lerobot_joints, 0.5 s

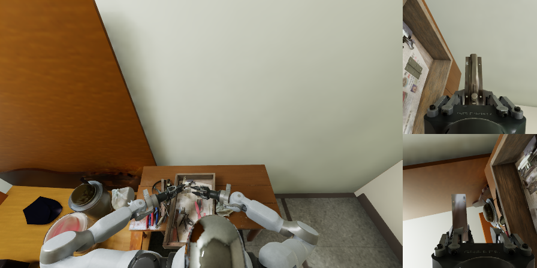R joints -34 45 -33 109 147 -16 9, 428 95 193, 32 93 -17, -22 -10 -97, 46. L joints 149 4 -72 -112 -151 20 26, 439 151 218, 54 -82 -19, 14 -14 98, 32. Camera -60 22 1208, 70 1 -71, -1 -100 -2
{"right_j1.pos": -33.9, "right_j2.pos": 44.9, "right_j3.pos": -33.0, "right_j4.pos": 108.8, "right_j5.pos": 147.2, "right_j6.pos": -16.2, "right_j7.pos": 8.5, "right_grip.pos": 45, "left_j1.pos": 149.0, "left_j2.pos": 3.6, "left_j3.pos": -72.4, "left_j4.pos": -112.5, "left_j5.pos": -151.4, "left_j6.pos": 19.7, "left_j7.pos": 26.2, "left_grip.pos": 31}

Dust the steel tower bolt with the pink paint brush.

{"right_j1.pos": -26.0, "right_j2.pos": 43.8, "right_j3.pos": -32.9, "right_j4.pos": 114.9, "right_j5.pos": 147.6, "right_j6.pos": -17.8, "right_j7.pos": 30.9, "right_grip.pos": 46, "left_j1.pos": 145.3, "left_j2.pos": 2.4, "left_j3.pos": -75.2, "left_j4.pos": -110.9, "left_j5.pos": -134.4, "left_j6.pos": 22.8, "left_j7.pos": 22.0, "left_grip.pos": 0}
